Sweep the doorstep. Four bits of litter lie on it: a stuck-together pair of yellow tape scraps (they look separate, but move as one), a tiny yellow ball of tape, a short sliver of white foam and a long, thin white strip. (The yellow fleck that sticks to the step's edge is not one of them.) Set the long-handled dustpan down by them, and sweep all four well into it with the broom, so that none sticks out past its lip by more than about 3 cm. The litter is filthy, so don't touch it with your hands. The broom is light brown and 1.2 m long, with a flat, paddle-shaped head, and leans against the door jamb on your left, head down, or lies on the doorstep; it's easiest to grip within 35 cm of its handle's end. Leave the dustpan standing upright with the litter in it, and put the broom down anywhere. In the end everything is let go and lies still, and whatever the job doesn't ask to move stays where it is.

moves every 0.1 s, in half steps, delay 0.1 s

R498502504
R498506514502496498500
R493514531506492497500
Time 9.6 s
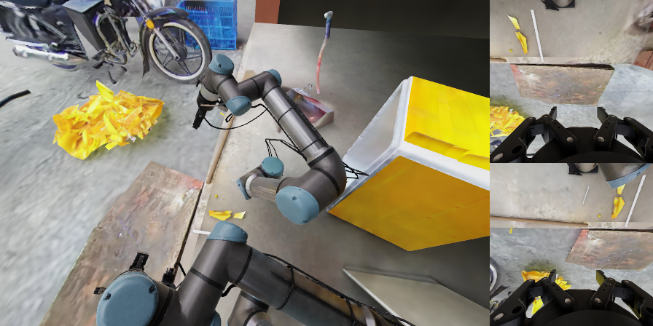C557 R446656406454588507484500401087 L422653252452588508485501401087

R490526551511486493500
R488538574515482490500
R487550594519476488500
R487562614522470485500
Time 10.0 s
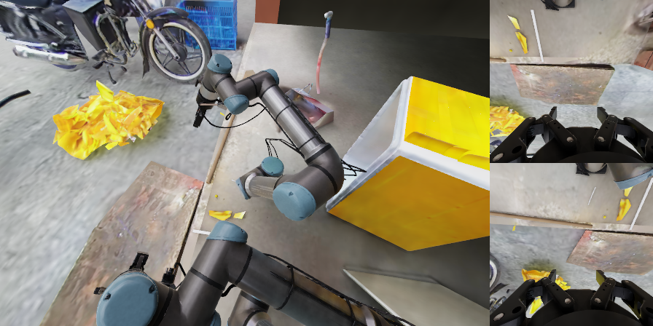C557 R445659412455589509490504401087 L422653252452588508485501401087

R487576632524464483500
R491588648528460479500
R496602659528454477500
R503614669529450473500
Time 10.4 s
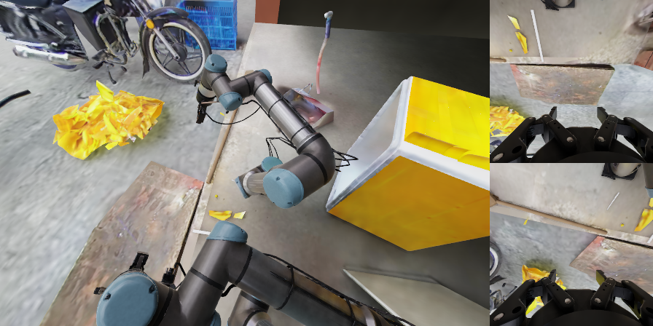C557 R444666424459591511502513401087 L422653252452588508485501401087

R510626674529446471500
R520636677529444469500
R530646676526442467500
R540654675526440465500
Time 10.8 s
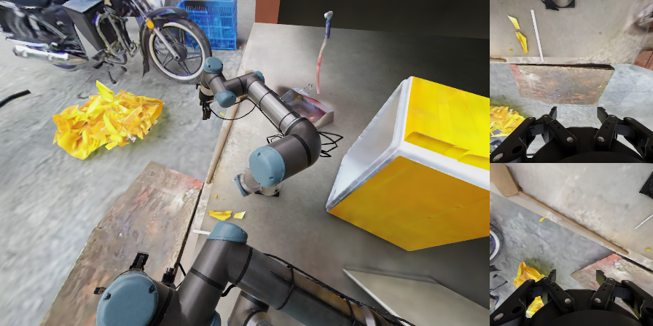C557 R444682448468594515528524407087 L422653252452588508485501401087

R550660669524438465500
R559666660522436463500
R566668651518434464500
R574670640516434464500
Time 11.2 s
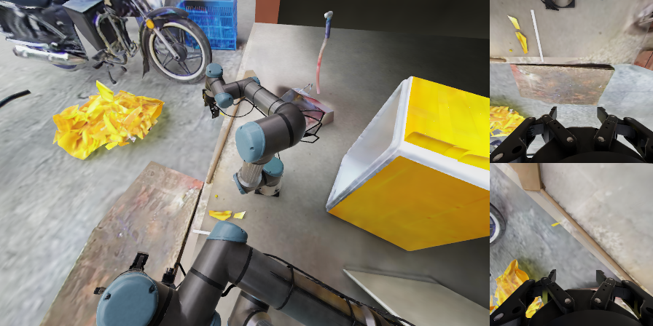C557 R449700468478596518554528421087 L422653252452588508485501401087

R579670628512436464500
R584666615510438465500
R586660601508440465500
R586654587504442467500
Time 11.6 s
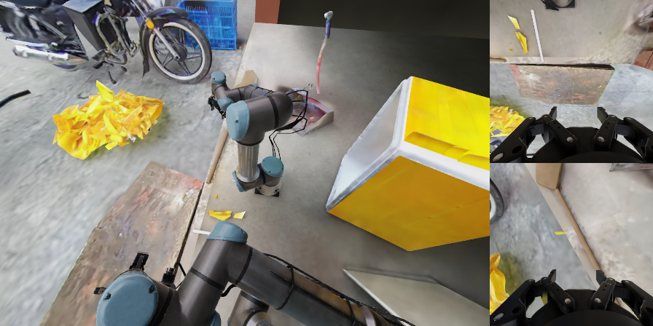C557 R458721484487597519577522440087 L422653252452588508485501401087

R585644575503446470500
R581632561501450472500
R576620550501456476500
R567604541499460478500
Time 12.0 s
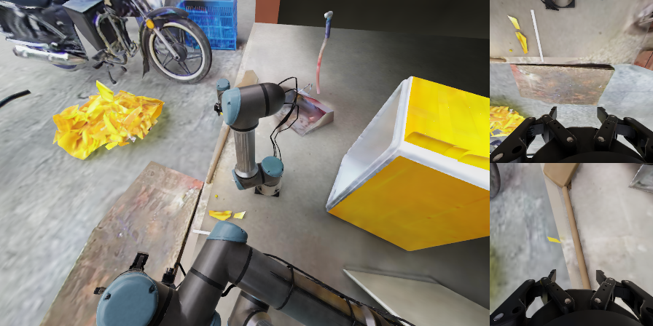C557 R468738494496598519591512460087 L422653252452588508485501401087

R558588532500466482500
R547570523498474484500
R534550516499482490500
R523532509499488492500
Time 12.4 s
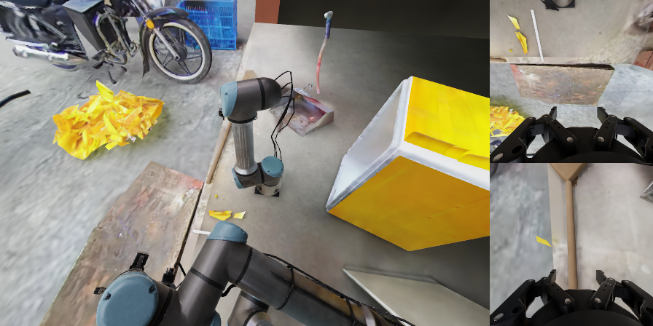C557 R475749498501598519596504474087 L422653252452588508485501401087

R513518505500494496500
R508510503
R504506502
R502504500
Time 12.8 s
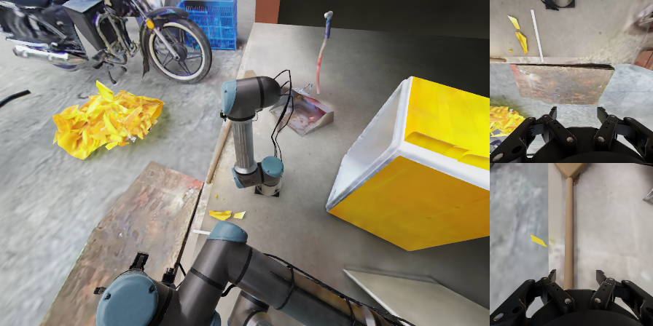C557 R477752499502598518597502477087 L422653252452588508485501401087

hold
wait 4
R500508500
R500516500
R498516500
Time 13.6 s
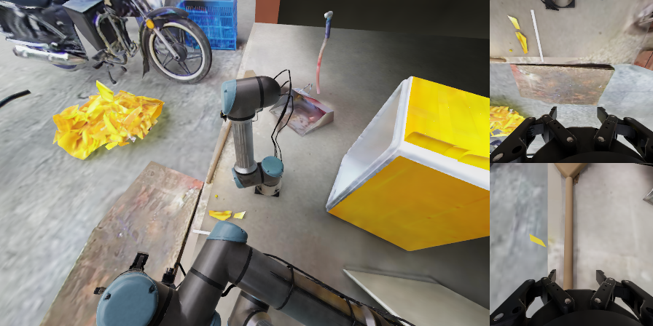C557 R478753499503598518597502477087 L422653252452588508485501401087

R498522500
R498524500
R498526500
R498526500
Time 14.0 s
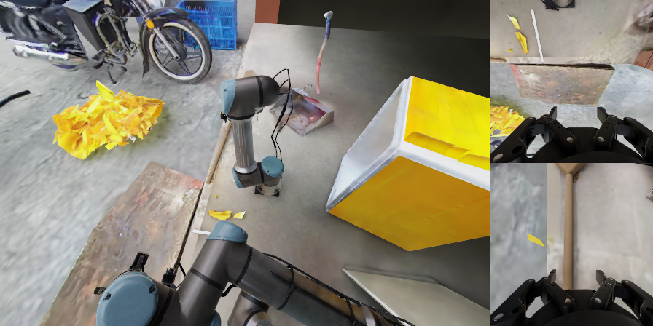C557 R478755499503598518597502477087 L422653252452588508485501401087

R498522500
R500520500
R500518498
R500518498
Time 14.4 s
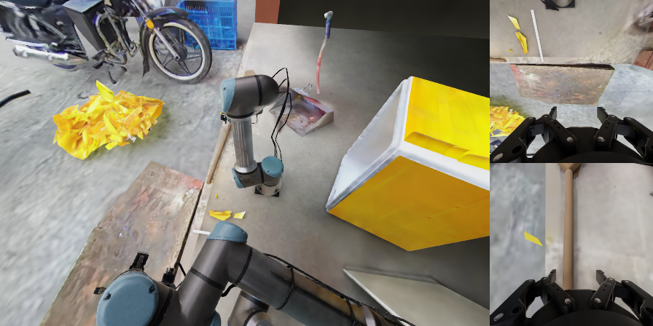C557 R478758499503598518597502477087 L422653252452588508485501401087

R500518498
R500514500
R498512500
R498510500
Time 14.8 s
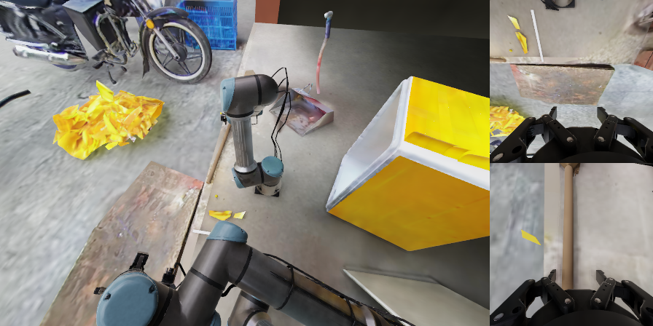C557 R478760499503598518597502477087 L422653252452588508485501401087

R498510500
R500510500
R500510500
R500510500
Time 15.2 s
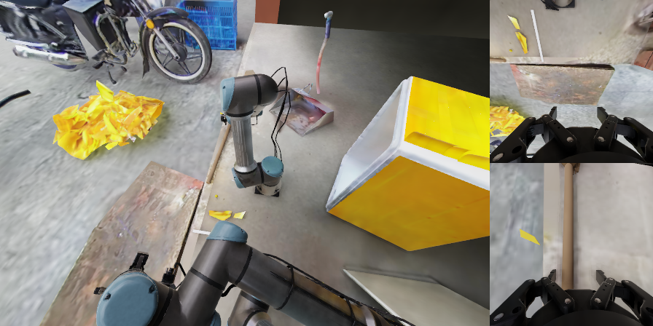C557 R478761499503598518597502477087 L422653252452588508485501401087

R500510500
R500510500
R500508500
R500508500
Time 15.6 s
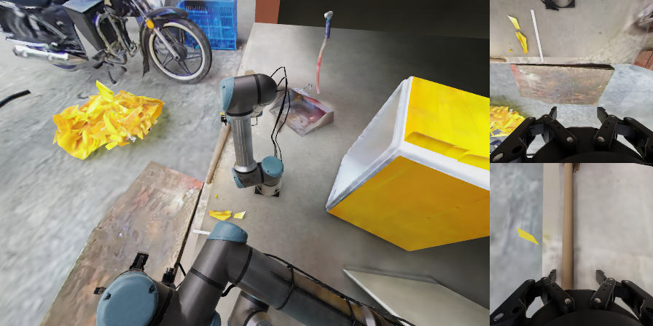C557 R478762499503598518597502477087 L422653252452588508485501401087

R500508500
R498508500
R498508500
R498508500
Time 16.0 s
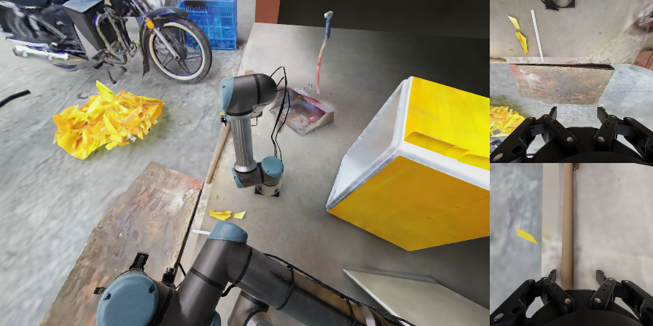C557 R478763499503598518597502477087 L422653252452588508485501401087

R500508500
R500506500500500500460
R500504500500500500460
R500502500500500500460
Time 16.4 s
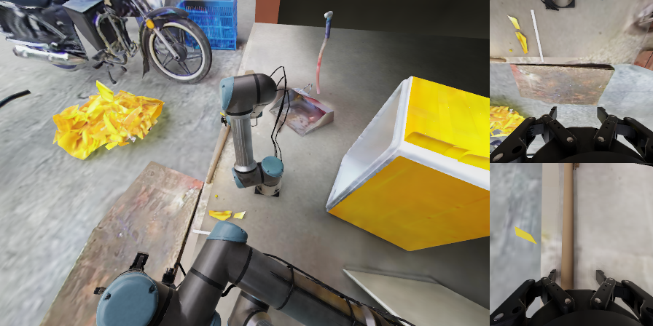C557 R478764499503598518597502477087 L422653252452588508485501401087

hold
R500500500500500500460
R499498494498500500460
R499498494498500500460
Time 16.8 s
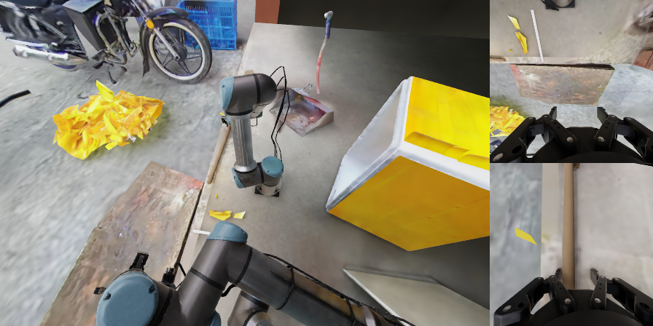C557 R478764499503598519597502477068 L422653252452588508485501401087

R499498494498500500460
R497498494
R498498496
hold
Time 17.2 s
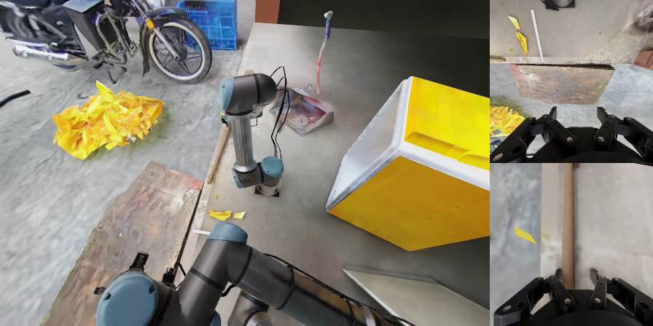C557 R478764499503598518597501477068 L422653252452588508485501401087

hold
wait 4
R500494502502498500490
R500488502504500500490
R502486504516500496490
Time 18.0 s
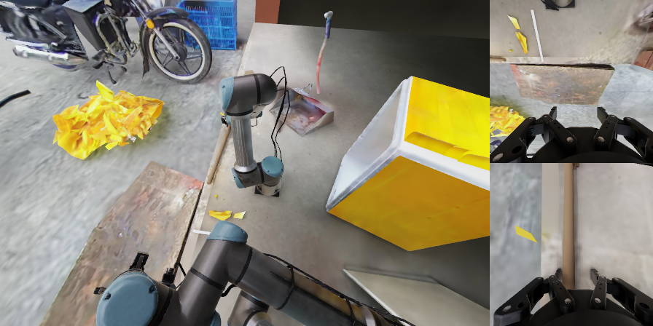C557 R477764498503598518597502477068 L422653252452588508485501401087

R502488504526500495490
R503488506539500491490
R503490508549502488490
R503490508555502488490
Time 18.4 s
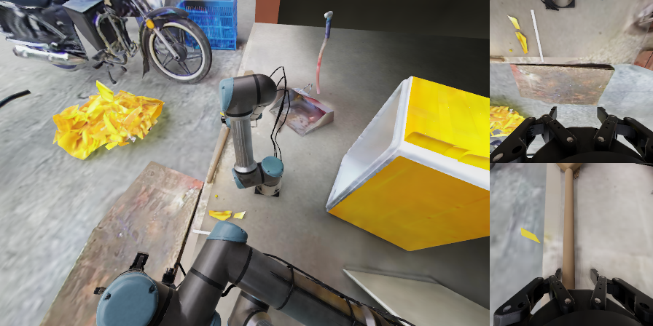C557 R477762499504596527597502478068 L422653252452588508485501401087

R505492506559502485490
R505492506561502485490
R504490504561502485490
R504490504561502485490
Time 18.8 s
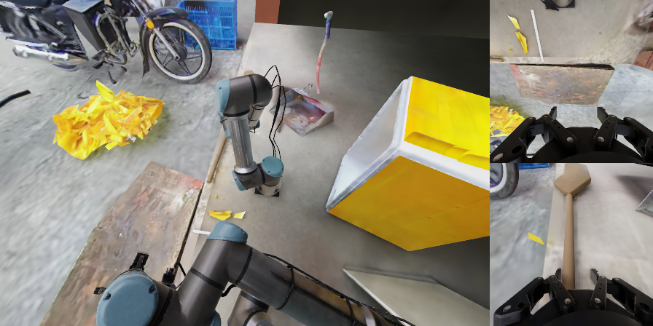C557 R478761500510586549597502478068 L422653252452588508485501401087

R504490504561502487490
R500480502557502487490
R496468502551502488490
R488446501535502492490
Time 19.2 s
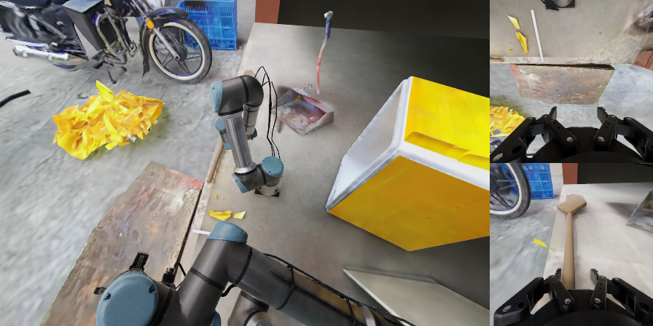C557 R477759501515571569597502478068 L422653252452588508485501401087

R480426502524502495490
R474410503512500497490
R470398505506500499490
R470400505
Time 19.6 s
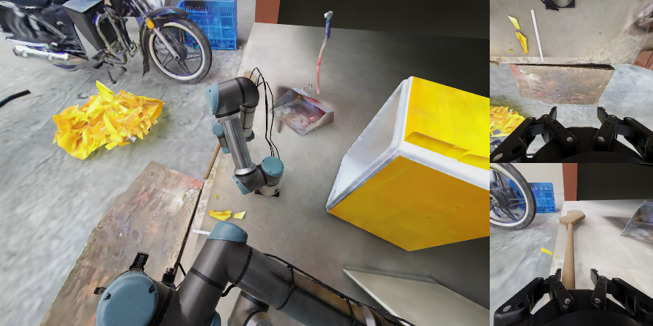C557 R475752501517562577597502478068 L422653252452588508485501401087

R472406505
R476424505
R482440504
R490460503
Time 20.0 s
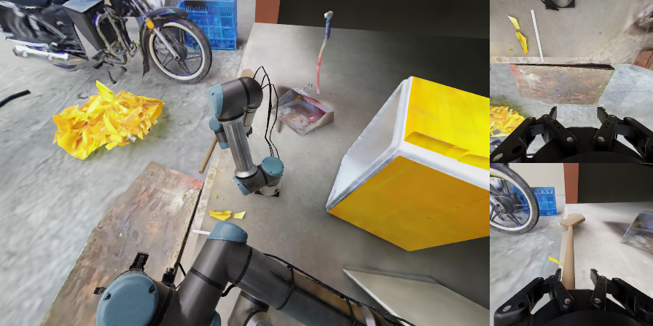C557 R472741501516561577598502478067 L422653252452588508485501401087

R494476503
R498486502
R500492502
R500496502
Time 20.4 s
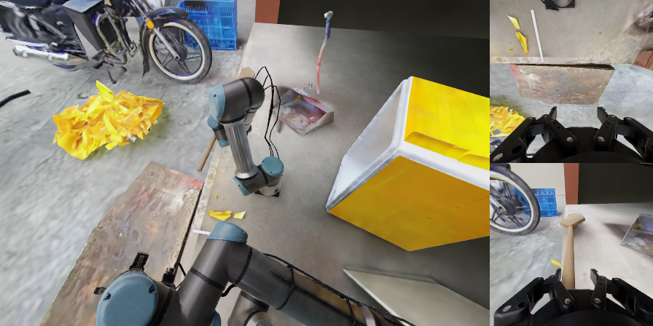C557 R471737502516561577598502478067 L422653252452588508485501401087

R502496502
hold
hold
hold
hold
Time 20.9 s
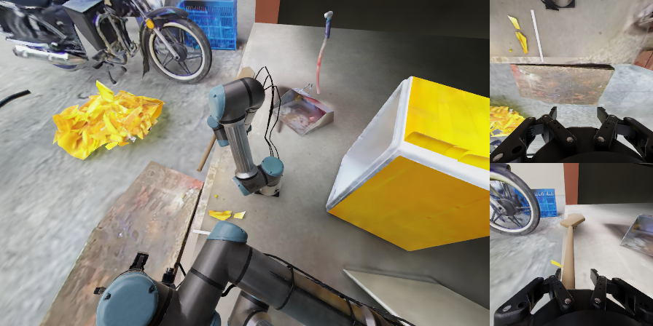C557 R471737502517561577597502478067 L422653252452588508485501401087

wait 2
R494496501 L498500500
R486492502498498498490 L496500502500502500500
R476486503 L493498505500504502500
R466482502496494498490 L491498507
R462478502496494498490 L491498507498504502500
R460476503496494498490 L491498507498504502500
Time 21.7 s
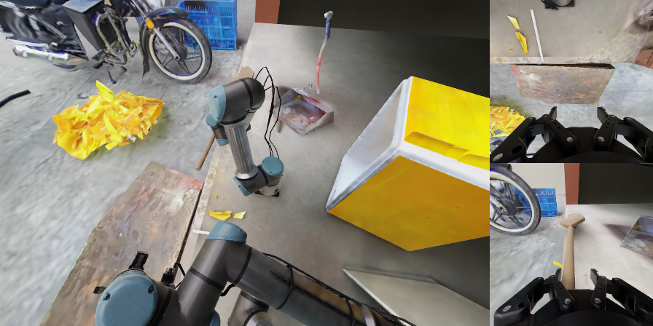C557 R469735502516562577598501478067 L422653252452587508484501401087

R458476501494492499490 L491498507
R456474499494492499490 L489498507498504504500
R455474497494492499490 L489498507498504504500
R455474495494492499490 L489498507498506504500
